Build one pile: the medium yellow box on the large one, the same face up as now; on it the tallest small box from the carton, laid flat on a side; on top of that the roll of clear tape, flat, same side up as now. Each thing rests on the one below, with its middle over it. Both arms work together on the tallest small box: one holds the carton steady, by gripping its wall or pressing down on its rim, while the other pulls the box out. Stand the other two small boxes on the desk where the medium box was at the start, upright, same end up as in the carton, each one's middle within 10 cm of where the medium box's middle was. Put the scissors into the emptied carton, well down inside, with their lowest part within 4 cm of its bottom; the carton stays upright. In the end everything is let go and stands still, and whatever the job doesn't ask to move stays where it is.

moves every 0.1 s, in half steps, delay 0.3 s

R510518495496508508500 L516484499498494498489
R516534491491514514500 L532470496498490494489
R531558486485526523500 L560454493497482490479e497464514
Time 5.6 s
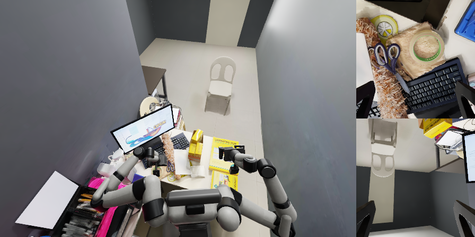C552 R565694344493563578400500492089e609708253 L458759343499600500400499492089e403700280

R537578480481532529500e458558450 L579452492495476486485e499466518
R543586476478536533492e449566447 L596456493497470482486
R545578478482538533492 L608464495497466480493
R545578478480538533493 L616476494497468480495
R545590474476538533500 L612476508503466482500
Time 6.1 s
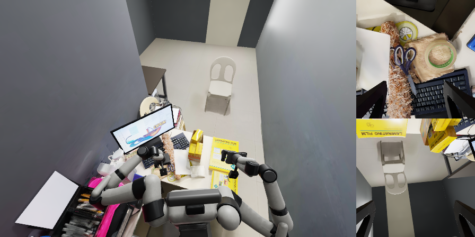C552 R572710340494573568403479514086e602716243 L473750341510599495405508470059e404695283

R547588474478538533495e446544463 L618484506501464480500e530496550
R549588474478538531500e445546473 L618488500499466478500
R549580478478538531494 L618488502501466478500
R547578478478538531500 L620494496499464478500e553552559
R549586474476540531495e456534490 L625498490497468478500
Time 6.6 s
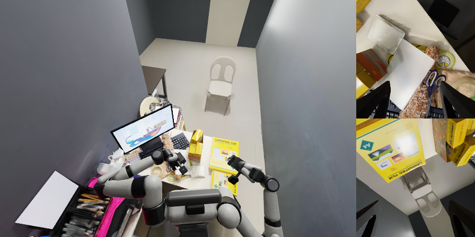C552 R583732334489582556424457549076e590726232 L502747337528596495422519440055e410692294

R551584475478540531500 L624496498499466476500
R551580477478538531495 L616520496497466478500
R549582476478538531500 L613542488495470478500e588582534
R549586474476538533494 L595566491497474482500e580580512
R549584472476538533500 L580580494497478486500
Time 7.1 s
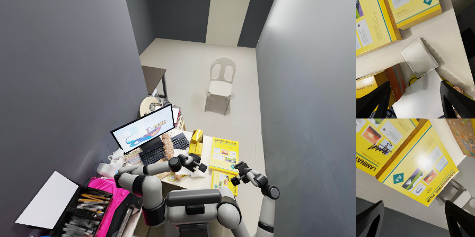C552 R594752329480587544458451577067e581733229 L531748336545589504451528417055e425708306

R549584472474536531495e491518512 L558598493497484490500
R547584474474536531500e493518518 L544604494498488492500
R547578480479536529495 L534600492500492494500
R545568484481532527500 L530596492498494494500
R535556486483524521500 L528568493500496494500
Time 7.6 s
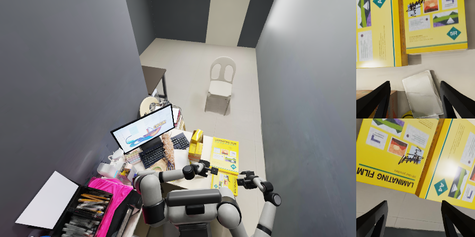C552 R605775321464587534501464593059e578736230 L548770336553584511471530409055e441726305

R526538491487518515500 L520550495500496496500
R514514501496508506500 L514520505
R506500504 L508502506
R504496504 L506496504
R504496504 L506496504
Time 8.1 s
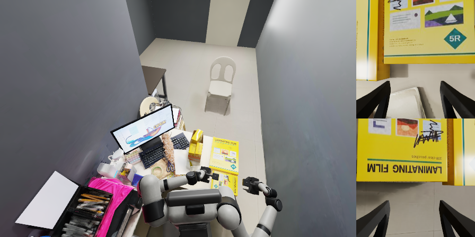C552 R612788318456584532525478594056e579738233 L552788333554584510475527407055e446735298

R504496504 L506498504
R504498502 L506498504
L504498502
hold
hold
hold
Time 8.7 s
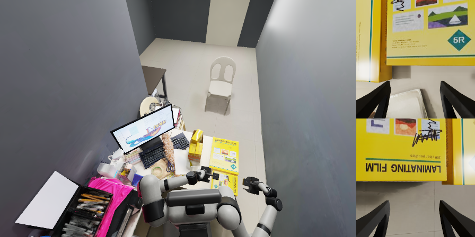C552 R612788318456584532525478594056e579739233 L553787334555583511475529407055e446736298

hold
R498516500498500500505 L502524498500500500482
R494534500498500500505 L502546496500500500482
R490558500500500500517 L500570494498500500466
R488568499502500498515 L504576494500500500475
R486564501502500500518 L512560495500498500483
R486554503502500500511 L522536491
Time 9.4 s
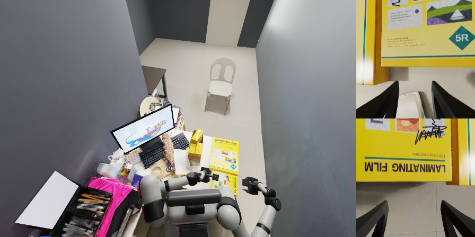C552 R611794318456584530525479595066e579739234 L554796333555583512475530408023e448738296

R484534505502500500507 L526508495
R476518507e474518507 L524494497
R478506507e472516507 L516492493500502498500
R478502507 L517490489498502496500
R480498507502496502500 L517488489498502494500
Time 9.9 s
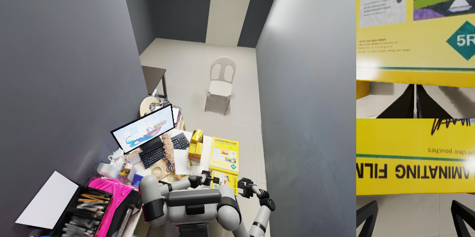C552 R608806318456585531525479594084e578741236 L557804333555583513476530408002e452741294

R476496509504494504500 L521488487496504494500
R476498509504494504500 L519490487498504494500
R476498509504494504500 L519488487498504496500
R476498507504494504500 L519488487498504496500
R478498509504494504500 L517490487498504496500
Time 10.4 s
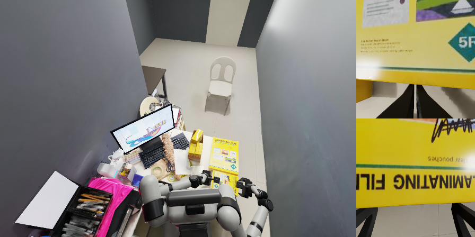C552 R607806319457585531526478594084e575743237 L558804333555582513476530408002e453741294

R476498507504494504500 L517490487498504496500
R476498507504494504500 L517490487498504496500
R476498507504494504500 L517490487498504496500
R478496507504494504500 L517490487498504496500
R471478511504496504500 L527466481498506492500
R467460516506498504500 L535442476499506490500
R468428508508498504500 L534406470499508488500
R470408497508496506500 L536378456497512488500
R470402502506494506500 L538374456497512488500
R467406514506492506500 L538380466497512490500
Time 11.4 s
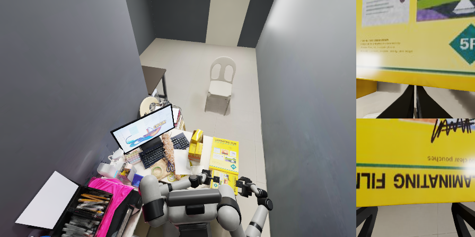C552 R606799319458585532526478594084e574743235 L557799334555582515478532408002e452740295

R477438561506488506500 L548412508497510490500
R489468600506488506500e572492552 L560442543497508488500
R496484624506486506500e591486571 L569458564497506488500
R500484622508484502500 L573458564499506486500
R500488620506486502500 L577458562499506486500e565498525
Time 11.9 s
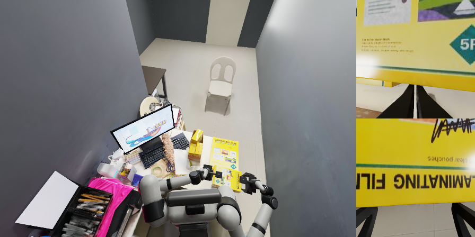C552 R607784326456584531526479594084e577740237 L558783340554583515479531407002e452736301

R500488620506486502500e580464590 L577456564499506488500
R500486620506486504500e581450594 L579454566501508486500
R502484616506486504500 L583450564503508486500
R495496596508488502500 L572468548501508488500
R492510574508490502500 L567484529501508488500
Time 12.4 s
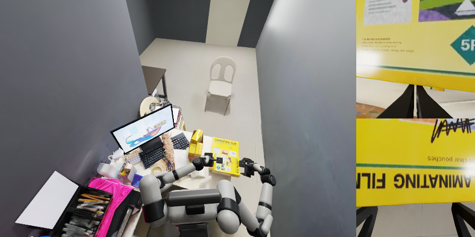C552 R614785353454584528520479596084e596735257 L564784365553583518484531406002e464735308

R484518539506492504500e512482543 L554494503501508488500
R481516519506494502500e505490520 L549492488503508488500
R481508513508494502500 L545486482502508490500
R479508511506496504500 L539484484500508492500
R481504511506498504500 L531486490500506492500
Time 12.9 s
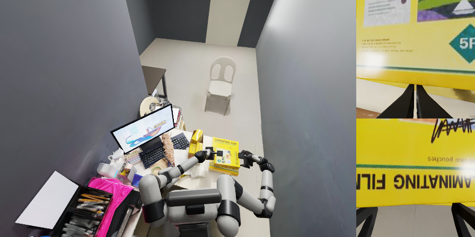C552 R618792365454585526517479596084e604728273 L567790375553583519486530406002e473733312

R486504509506498504500 L522490493500504494500
R498500506504498502500 L506494498500500498500
R510500500502500500500 L488500505500498502500
R520470497502498500500 L476474507
R526442495500496500500 L468446504
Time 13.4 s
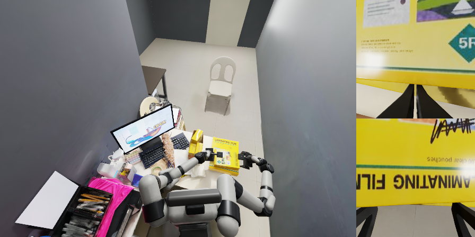C552 R618794365454585526516479596084e604727274 L567792375553583518486530406002e472733311

R522430495 L474438503
R506434496 L484448497
R496468494 L494474492e490500500
R495506488e508490492 L496494492e496504496
R493512490e506492494 L496506492
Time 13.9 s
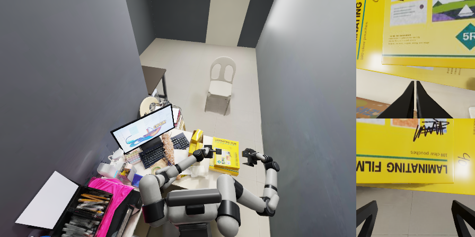C552 R623779367454584528515476596084e606725274 L564780377554582520487532406002e468732312

R496508494 L496504494
L496504494
L496504494
L496504496
hold
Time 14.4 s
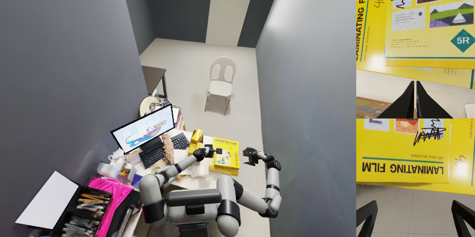C552 R623779366454585526515478596084e607723273 L564779375554582519486531406002e468731312

hold
hold
hold
R478496505502490496500 L482482503504508504511
R455492510502480490500 L466464504509516510511
R427486516505466482500 L437450515517526519519
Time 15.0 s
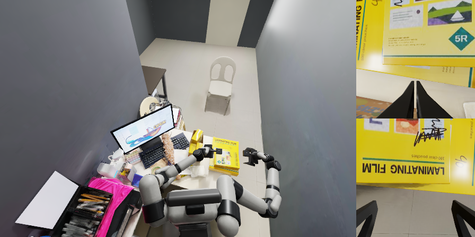C552 R622779366453584527515478596084e608723273 L564779375553583518486530406002e465730313

R411486520505458478500 L423446516521536525514
R399486521505452476500e521464519 L411460518525540529513
R399482523505450476500e522456531 L405474517525540529508
R403472527507448474500 L403490515525540529505
R402466533511450475500 L403498517524538531500
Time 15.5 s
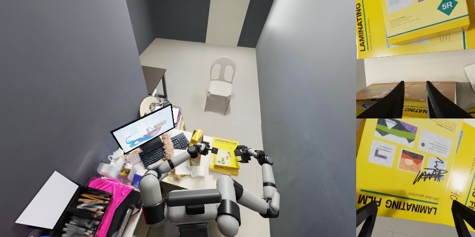C552 R602778369458589516485475596084e609721274 L549768377544588517459537417027e453721317

R400468533511450475495 L405502515522538531500
R400468533511450475495 L407498515523540529500
R402464537511452475500 L407496519525540529500
R396464535509450474500 L407498517525540529500e455456486
R394464535509450476500e462494580 L411498518525540527500e459458484
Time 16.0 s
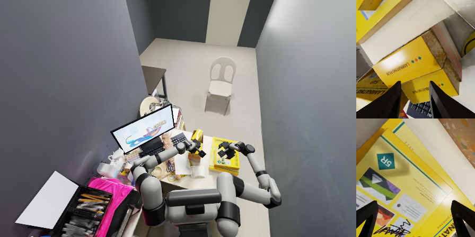C552 R576774374473596506440479577080e609714286 L525767380528594522424535446031e437707318

R394464539511450477500e456488584 L411498516523540525500
R408464539511454475500 L409494521525540527500
R412468538509458476500 L409498517523540529500
R428476528507466482500 L413504512521538527500
R447480521505474486500e467468550 L415504516519536525500
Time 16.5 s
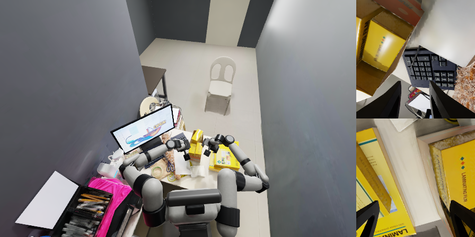C552 R548768381491600504410490543080e601713303 L503766384514593535404521484031e427695314

R479488513504486490500e492456532 L433504511513528519500
R501488514504496496500 L452504508509520514500e485494485
R513494511 L478504503506512506500e490502492
R510500506e504486504 L494504498
R508500504e504488502 L506500496
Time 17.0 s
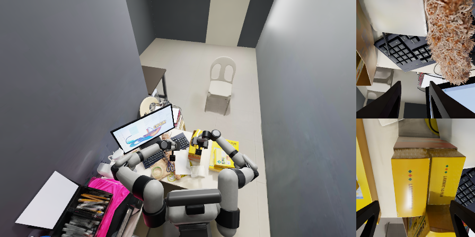C552 R535765383498600505403497524080e593710314 L483768387506588546401500513031e422688311

R510496506 L506498498
R506500502 L504500498
L504500498
hold
hold
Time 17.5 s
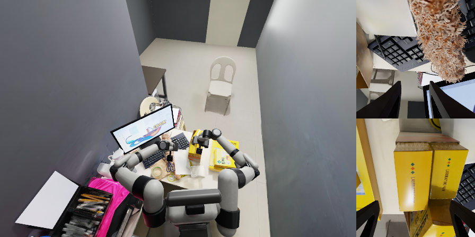C552 R536765384498600506403497524080e594708315 L483768387507588546401500514031e421688310

hold
hold
hold
hold
R498516502500500500495
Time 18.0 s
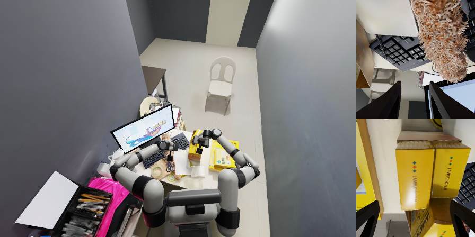C552 R537765384499600506403498524080e593708315 L484768387507588546401500515031e421688310

R498532504500500500495
R496550502
R488556497e490504505
R490554492e492498506
R496536500
R495508512504502502460
R490500503502502502460
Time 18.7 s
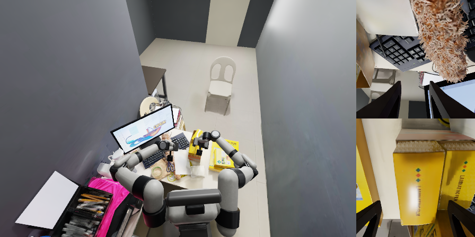C552 R538778383501600504403500524075e592710315 L484768387507588546401501515031e421688310

R492498502500500502460
R496498500500500500460
R494498500500500502460
R494500498500500502460
R500478504
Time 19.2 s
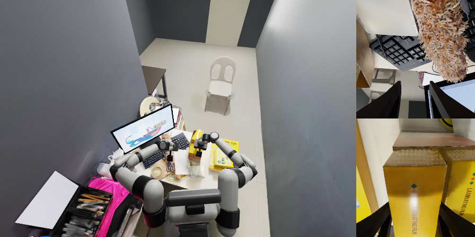C552 R538778385500600506403499525049e591710315 L484768387507588546401501515031e421688310

R503456510
R504440506
R501426510e516446509
R504426508e516440509
R506426508
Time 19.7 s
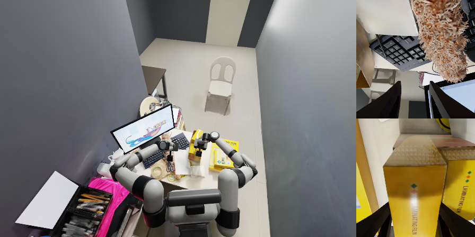C552 R537774385499600504403498525049e592707316 L484768387507588546401500515031e421688310

R502432504
R502434502
R502422502e510436504
R504408502e510422502
R523408485
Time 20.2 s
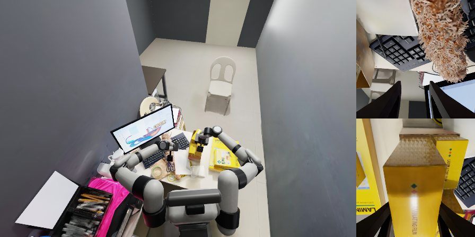C552 R538758386499600505403498525049e596696316 L484768387507588546401500515031e421688310

R538424462
R562470427
R579502410e559430411
R585520396
R587522398
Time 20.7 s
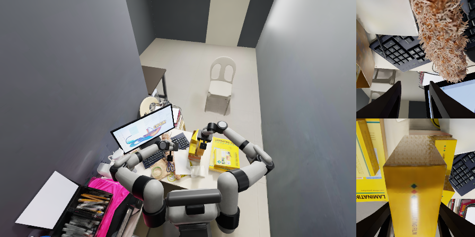C552 R544740379499600507403498524049e602680309 L484768387507588546401500515031e421688310

R587520400
R585518398
R583520396
R581526396
R577540400
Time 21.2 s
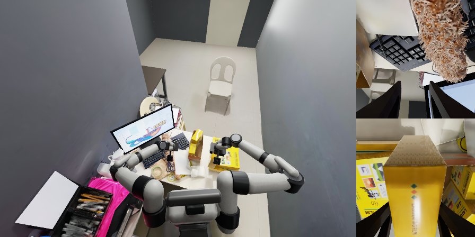C552 R563745353499600507403497526049e611661286 L484768387507588546401500515031e421688310

R571552403
R554574423
R541590446
R520592467
R509584476
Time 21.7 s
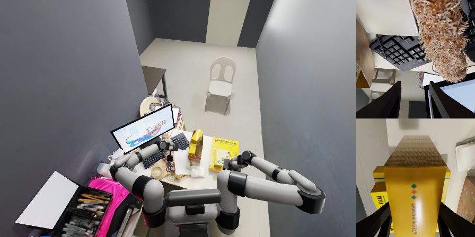C552 R582757329501600507403499526049e608649272 L484768387507588546401500515031e421688310

R495560490
R492542498
R496530502
R498526500
R496514500500500502516
